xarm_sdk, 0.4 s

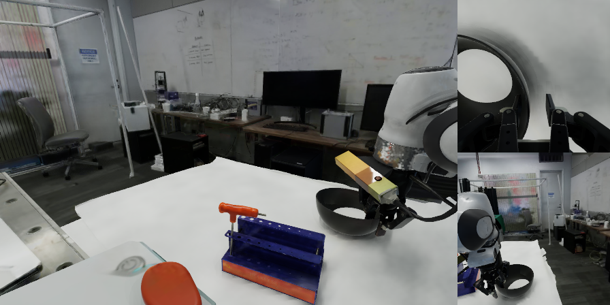R 458 -44 53, 11 -6 -99, -86 50 -12, 35. Camera 317 522 407, 71 -63 -32, -67 -74 -3
arm.set_servo_cartesian([457.6, -44.3, 53.4, -173.1, 0.3, -119.9])
arm.set_gripper_position(334)

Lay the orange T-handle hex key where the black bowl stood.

arm.set_servo_cartesian([465.0, -35.2, 103.2, -174.5, 3.0, -117.7])
arm.set_gripper_position(332)
